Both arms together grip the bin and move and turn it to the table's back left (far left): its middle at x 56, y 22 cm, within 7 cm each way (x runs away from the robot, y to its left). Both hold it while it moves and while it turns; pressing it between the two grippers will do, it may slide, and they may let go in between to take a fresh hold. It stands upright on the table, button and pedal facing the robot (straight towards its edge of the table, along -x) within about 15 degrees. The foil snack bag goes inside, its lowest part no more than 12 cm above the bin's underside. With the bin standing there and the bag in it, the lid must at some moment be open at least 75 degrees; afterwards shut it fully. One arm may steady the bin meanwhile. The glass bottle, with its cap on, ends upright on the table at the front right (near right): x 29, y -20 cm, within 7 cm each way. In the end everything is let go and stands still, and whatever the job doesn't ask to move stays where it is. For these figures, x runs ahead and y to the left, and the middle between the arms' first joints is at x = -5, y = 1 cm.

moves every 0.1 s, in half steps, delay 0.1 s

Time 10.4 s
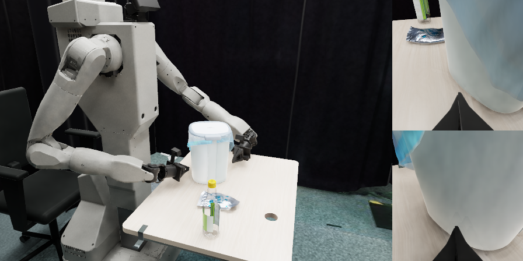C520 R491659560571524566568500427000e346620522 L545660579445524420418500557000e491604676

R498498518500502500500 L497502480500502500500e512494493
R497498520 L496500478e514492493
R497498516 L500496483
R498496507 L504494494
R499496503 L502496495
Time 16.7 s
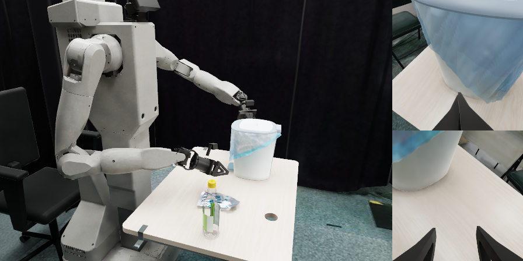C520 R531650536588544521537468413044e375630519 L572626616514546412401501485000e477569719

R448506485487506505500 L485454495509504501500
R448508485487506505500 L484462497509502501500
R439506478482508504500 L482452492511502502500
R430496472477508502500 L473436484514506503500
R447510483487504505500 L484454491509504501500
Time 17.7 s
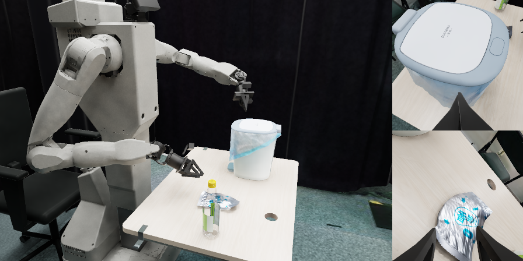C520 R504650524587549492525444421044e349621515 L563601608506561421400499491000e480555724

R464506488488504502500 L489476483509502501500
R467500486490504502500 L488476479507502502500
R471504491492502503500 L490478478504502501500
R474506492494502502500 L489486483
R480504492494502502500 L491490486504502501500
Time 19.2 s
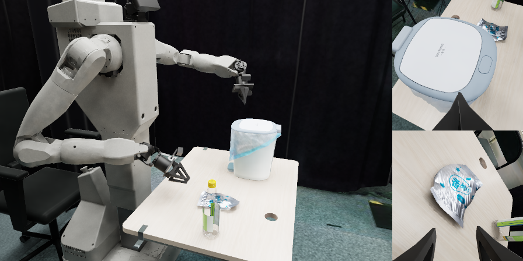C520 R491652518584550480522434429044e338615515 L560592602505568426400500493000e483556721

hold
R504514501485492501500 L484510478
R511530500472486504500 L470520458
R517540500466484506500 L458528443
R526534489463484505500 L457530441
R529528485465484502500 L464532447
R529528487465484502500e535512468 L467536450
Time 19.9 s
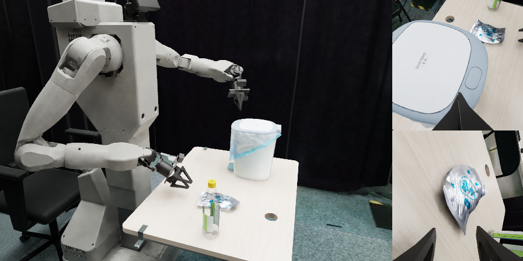C520 R494659520585548478532420449044e343616508 L553597592505568427400500493000e484563718

R529528487463484505500e537512474 L474546456
R533524490465484504500 L479552461
R539516490467484503500 L489544476
R541512479463486503500 L496534489
R545504473477492502500e540514488 L504528499
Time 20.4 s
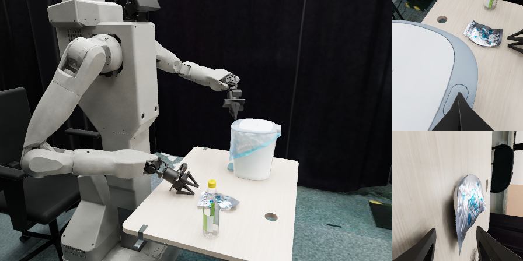C520 R501666520587544477541411481044e352619500 L547607583504568426400499494000e484573713

R549498476493498498500e533518509 L508524504
R546496481 L506520504
R542502498 L506522506
R528500496500500500460 L507520508
R515496495500500500460 L507518508e501494504
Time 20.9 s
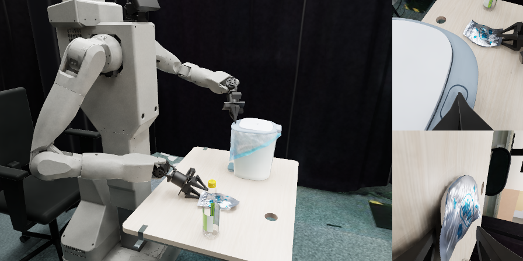C520 R510666516587543476541410488037e360622499 L547610582504566425400499495000e484574712

R505498496500500500470 L507516508
R501500497500500500491 L507514508
L505514509
L505516509
L505514509
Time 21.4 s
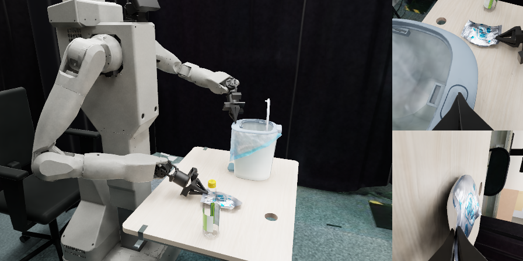C520 R512666515587542476541409488003e361622499 L547610581504566425400500495000e484573713

R499474503 L508476529
R496446506 L510438550
R497432510e488496502 L518434568
R496440506e488498509 L526442565
R492456507 L525458557
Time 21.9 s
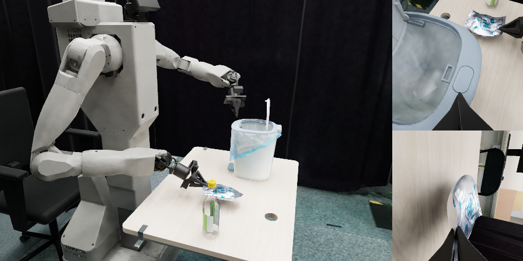C520 R512656515588542476540409489003e361621498 L550602591505568427400499493000e483564718

R491460512 L526474559
R495452510 L529482562
R496454506e493502515 L530484559
R496470501e491504522 L521484541
R495480504 L519484529
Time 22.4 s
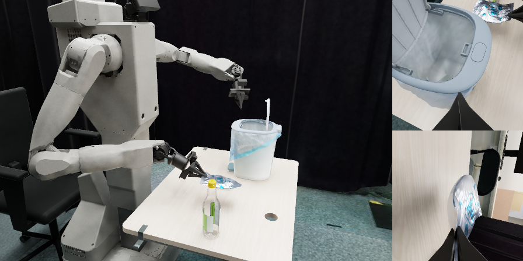C520 R511646516587542476541409489003e359621498 L557598606505568427400499493000e481551724

R496480512 L513488525
R496476508 L513490523
R499478503e494504519 L512492521
R498486501e494506525 L510488516
R497490503 L508488510
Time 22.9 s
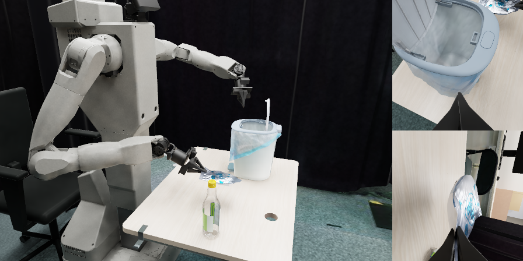C520 R510641517587542476541409489003e358621500 L561598612505568427400499493000e480547726

R498490507 L507488508
R499490504 L505488509
R499488503 L505488509
R499488503e496504518 L505488509
R499492503e496504518 L503488503
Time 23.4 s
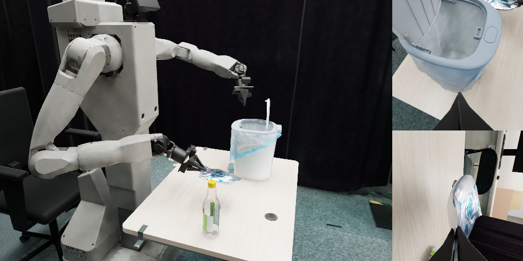C520 R510639518587543476541410489003e357622503 L563597616505568427400499493000e479545726

R498498505 L499490498
L498490494
L498490494
L498488494
L498488494
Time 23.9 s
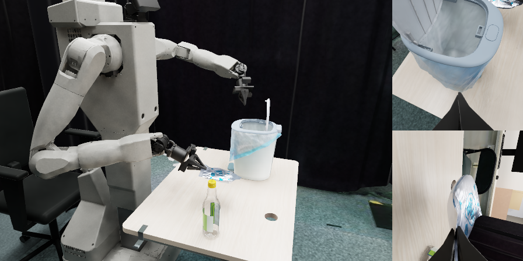C520 R510638518587542476541409488003e357622505 L563597616505568427400499493000e479544726

L498492494
L499494496
L499496498
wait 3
R499456509502492512497
R499410520506482523497
R513370525506478521497
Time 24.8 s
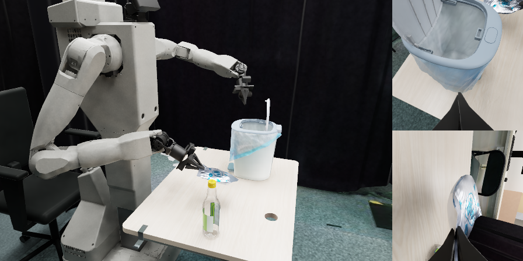C520 R507637521583552481550415487003e358622503 L563596616505568427400499493000e479544726

R523402504500488506497
R523420511501488508497
R507454514502490512497
R514440522504488511497
R519438517503490508497
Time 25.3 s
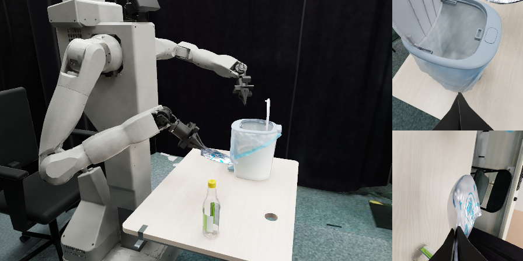C520 R509618526577564493563423492003e373624494 L563596616505568427400499493000e479544726

R524432519505490509497
R520438520505490509497
R529418534505486515497
R538398546506480521497
R550382563510476526497e719476489
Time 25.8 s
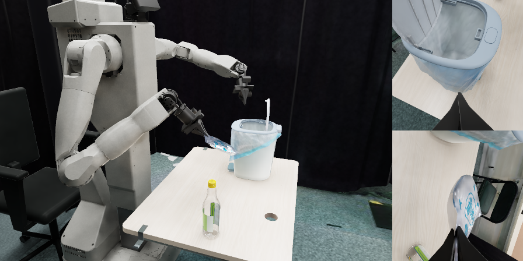C520 R512605530568573501573432495003e392625491 L563596616505568427400499493000e479544726

R560366572511472530497e763406403
R572362587511468536497e795328340
R560380572508472533497e756326337
R572366582507468542497e784284338
R562378567505474538497e752286345
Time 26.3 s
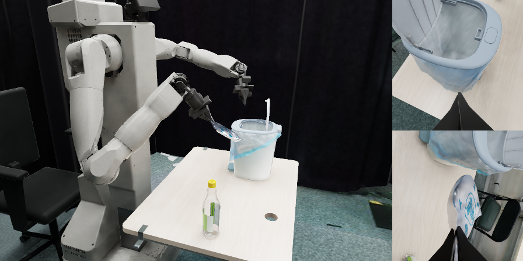C520 R518594540561578513579439499003e416620485 L563596616505568427400499493000e479544726

R572380576505472543497e758276366
R561392563504476539497e726284373
R572390570502474542497e730282400
R581390577504474545497e731282427
R573400565502478540497e701294432
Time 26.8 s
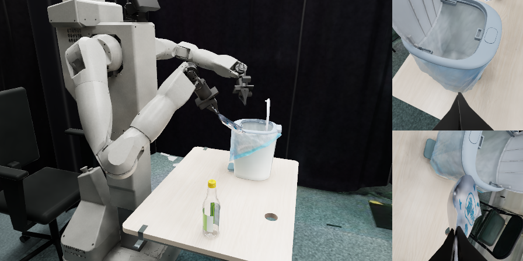C520 R523587548552583522584446506003e436608475 L563596616505568427400499493000e479544726

R565408555502482535497e675304437
R576422564503480537497e670316460
R589434570504478539497e665328485
R603446578504476541497e661342510
R590454565504482535497e635356509
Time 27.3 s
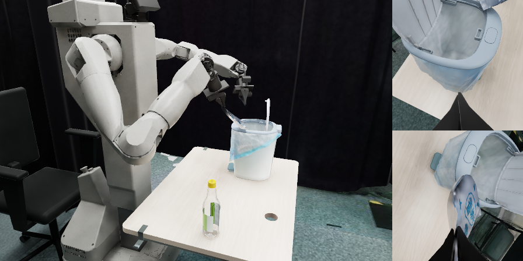C520 R530582555537589527590459513003e453592470 L563596616505568427400499493000e479544726

R592478565501488527497e619374517
R591504557497494522497e600394523
R590528548493502517497e585414529
R583542540492506513497e568438535
R567544533491506510497e550462539
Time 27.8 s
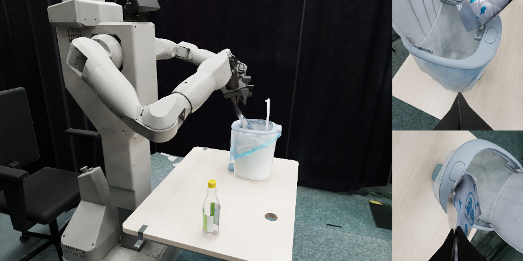C520 R545585566520594527595475518003e470575473 L563596616505568427400499493000e479544726

R553542528494504506497
R543548525494504506497
R539554526494504506497e527488535
R537556527494504506497e527484535
R535554521494506506497
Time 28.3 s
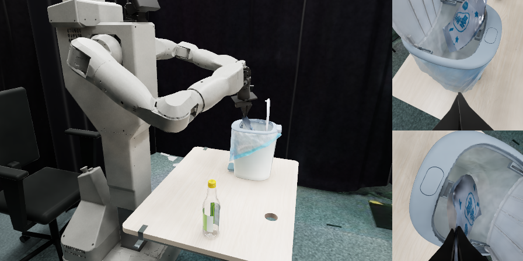C520 R556601572513597520597484516003e479572483 L563596616505568427400499493000e479544726

R537548519493506505497
R530558519493504505497
R517568517494504506497
R510570516494506506497e508508529
R504574511495506508497e507510525
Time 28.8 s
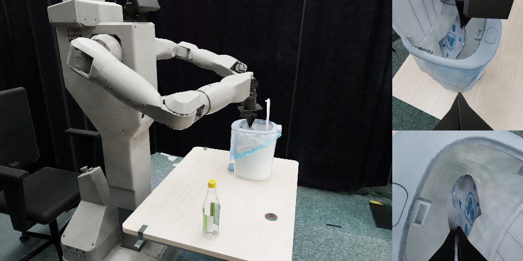C520 R563614576510599514599489512003e483573491 L563596616505568427400499493000e479544726

R504558505498502505497
R506542504
R503544501
R502548499
R500532500500502500514
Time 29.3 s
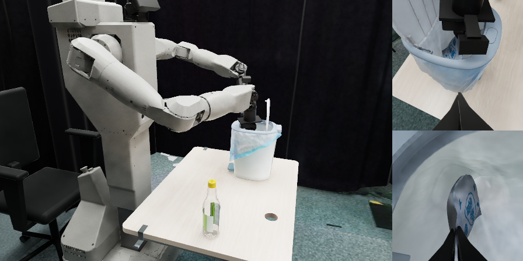C520 R563628577507599512599492511003e482576495 L563596616505568427400499493000e479544726

R499512503500502500512
R501500504500500500510
hold
hold
R503498501
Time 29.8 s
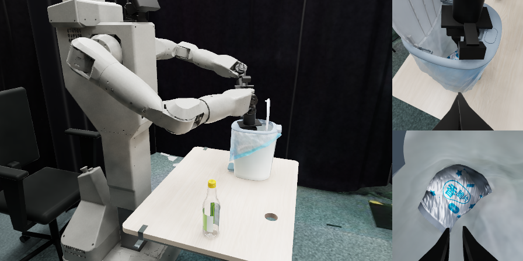C520 R563632577507599512599492511014e482578495 L563596616505568427400499493000e479544726

R502454499501498496500
R499410498502496493500
R494380496503494490500
R500368487504496488500
R491380480503498490500
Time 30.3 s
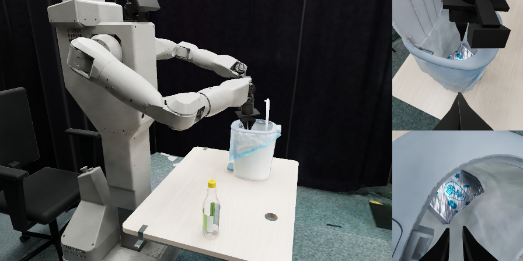C520 R561616579510599514598488514014e483573492 L563596616505568427400499493000e479544726

R482390479502496493500
R487434488
R497476492e503476484
R502500495e501488491
R497506497
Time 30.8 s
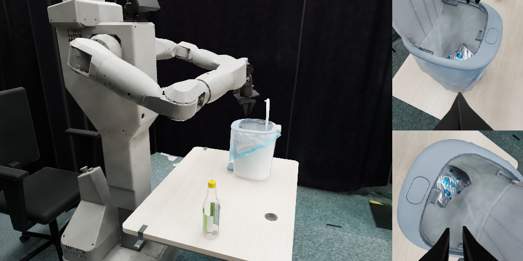C520 R559597577515598516597483517014e485563485 L563596616505568427400499493000e479544726

R502500493
R502500493
R501500496
hold
hold
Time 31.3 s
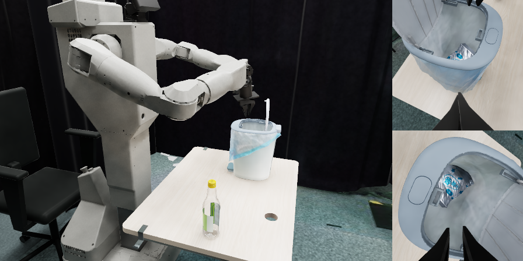C520 R559598576514598515597483517014e484563484 L563596616505568427400499493000e479545726

hold
R486492486505506496540 L523496492497502499500
R486492484505506496540 L528494490
R476492470507510495540 L550490480493502498500
R488496479505508496540 L534494483
R472496476508508497529 L552488479493502498500
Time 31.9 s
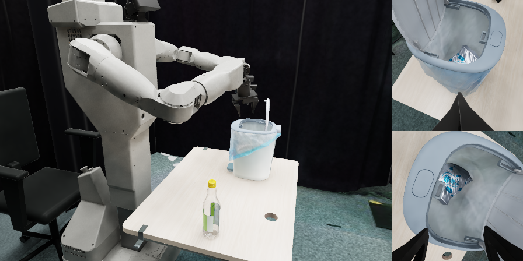C520 R556596573518597518597480510069e481564480 L568595615503566425400500496000e482552723

R485496482506506498512e482502473 L535494485
R475496477509508495500e469510462 L550490480496502499500
R472498463510514492500 L557488469492506501500
R461494452512514491500 L577482461491504499500
R473508465506508498500 L550484467491502499500
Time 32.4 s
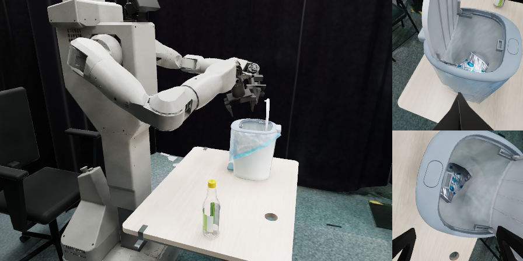C520 R551593567526594524596474500089e473568472 L579594611499564423400499500000e490564714

R472512470508510497500 L542486463491504499500
R469506469511514494500e444552475 L546490462492508501500
R457506463512512493500e425584487 L570488458493504498500
R469518469508508497500 L542484457491504499500
R468522469509510497500e436578506 L524486449491506499500e532528446
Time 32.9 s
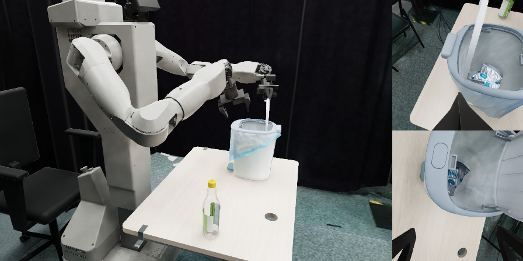C520 R545593558533590528594469488089e461579465 L592591602497558419400499504000e500573700

R460516466511512496500e422592513 L522492439492508501500
R458508456514518491500e409602518 L533494433492506501500
R449522454516518492500e394602517 L500488419489508500500
R442530446517520494500e382598515 L471484421489508500500
R440528441518522491500e373592512 L459492428491508499500
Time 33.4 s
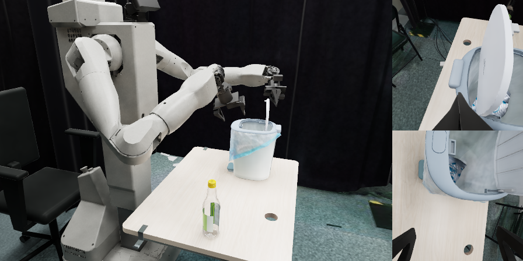C520 R540593551540586531591465478089e447593467 L595589587491552415401500510000e507578688

R439528431519524489500e359590515 L448496468498500501500
R435530426521526488500e346590522 L434494499504492501500
R437530431519524489500e355582527 L435498513507492502500
R436532428519526489500e346582539 L440512522509492501500
R432532425521526488500e337582548 L437524519507490502500e449508548
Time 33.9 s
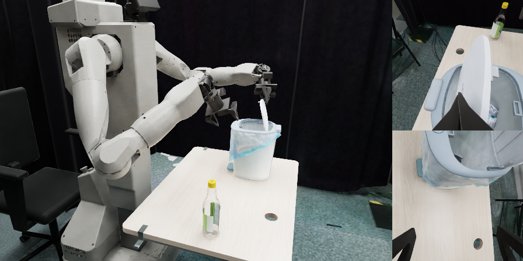C520 R532596541549580535585463463089e429607469 L582585581495552415400502507000e501580693

R435532426521526488500e340578558 L428528513506492504500e448510544
R431536421521528488500e332576569 L430546513508490505500
R428538418522530486500e324574585 L431556514508490504500
R430538419522530486500e331568591 L439552514508492504500
R424540415526532484500e321566610 L446562509508492504500
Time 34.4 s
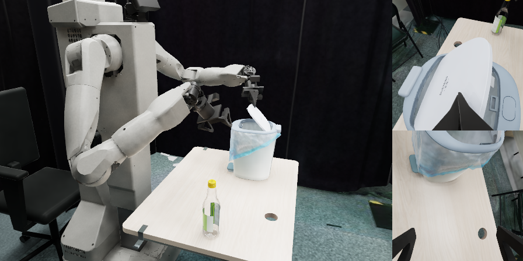C520 R525599531558573535578462450089e409616476 L568591584502555417400501498000e490581704

R419544406528534483500e312562626 L453568506508490504500
R424542415524532485500e332552623 L465554504506492504500
R420546408526534484500e328546637 L473550501508492505500
R415550401528536483500e326538648 L482544498508488504500
R424548413527532486500e349530635 L486532497504490501500
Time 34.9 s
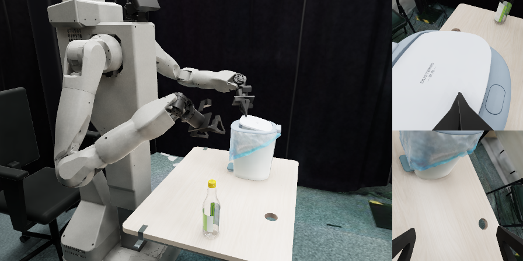C520 R518602520568564534568462437089e390624488 L560603585509560420401500489000e482582708

R422550407527534486500e352522643 L487530498
R420554403528536483500e360514647 L491532499
R430548419525532487500e384506625 L497524499
R431550421525530487500e396500623 L497522499
R434550424525530487500e411496619 L498524501
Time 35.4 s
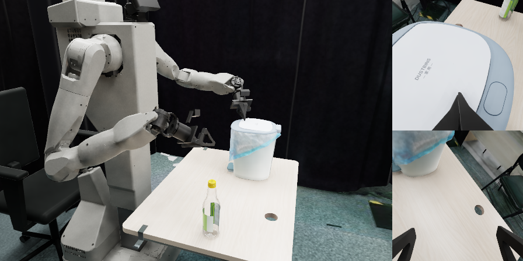C520 R509607506579553530552466422089e371627507 L558607585511561421401501487000e480583709

R451542446520522491500e439494590 L500522500
R458540456519520493500e458494577 L500518500
R465536457518518491500 L500518500
R475524460512516491500 L498520501
R476530462514516493500 L499520503
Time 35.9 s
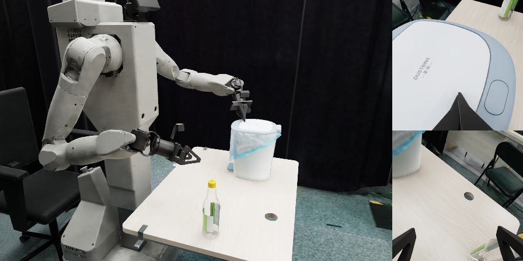C520 R499614490589541521533474409089e359626526 L558608585511560421401501487000e480584708

R474534458518516491500 L499520503
R476530458512516493500 L499520503
R480532463512514493500 L502490512
R479530461516516490500 L504460522
R481530458512516493500 L504452522
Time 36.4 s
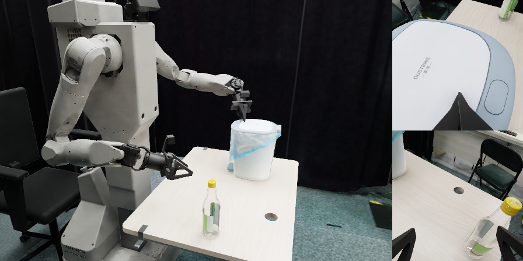C520 R494620480594532514520483404089e357626536 L558608585511560421401500487000e480583709

R483540459512516493500e494496519 L508442535
R488536462514514491500e493496511 L504448541e500444536
R486536461512514493500 L505454543e498440537
R489522474508510497500 L502476529
R498516484507508495500 L500484523
